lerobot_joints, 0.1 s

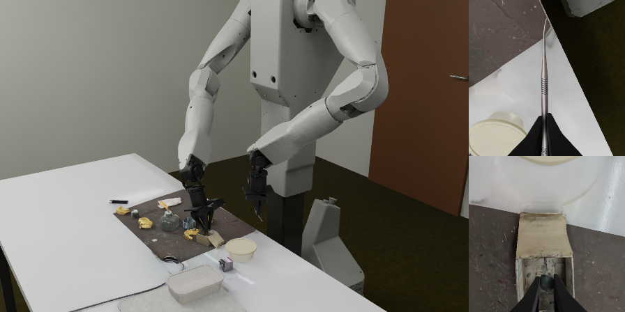R joints -44 -2 90 42 -1 -15 46, 501 161 52, -10 32 -94, 95 30 0, 12. L joints 41 56 -97 -100 -20 27 46, 339 247 106, -1 0 -100, -90 44 1, 4. Torso joints -40. Base. Head 0 57. Camera 1300 1517 901, -53 -78 -34, -83 56 0
{"right_j1.pos": -44.2, "right_j2.pos": -2.0, "right_j3.pos": 90.2, "right_j4.pos": 42.4, "right_j5.pos": -1.4, "right_j6.pos": -14.7, "right_j7.pos": 45.8, "right_grip.pos": 13, "left_j1.pos": 41.5, "left_j2.pos": 56.3, "left_j3.pos": -97.1, "left_j4.pos": -99.9, "left_j5.pos": -19.5, "left_j6.pos": 27.0, "left_j7.pos": 46.4, "left_grip.pos": 5, "t1.pos": -40.0, "forward.pos": 0.0, "left.pos": 0.0, "turn_left.pos": 0.0, "pan.pos": 0.0, "tilt.pos": 57.3}

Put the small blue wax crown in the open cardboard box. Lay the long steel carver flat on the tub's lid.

{"right_j1.pos": -43.9, "right_j2.pos": -1.2, "right_j3.pos": 90.5, "right_j4.pos": 40.7, "right_j5.pos": -1.2, "right_j6.pos": -12.9, "right_j7.pos": 45.8, "right_grip.pos": 0, "left_j1.pos": 41.5, "left_j2.pos": 56.3, "left_j3.pos": -97.1, "left_j4.pos": -99.9, "left_j5.pos": -19.5, "left_j6.pos": 27.0, "left_j7.pos": 46.4, "left_grip.pos": 0, "t1.pos": -40.0, "forward.pos": 0.0, "left.pos": 0.0, "turn_left.pos": 0.0, "pan.pos": 0.0, "tilt.pos": 57.4}
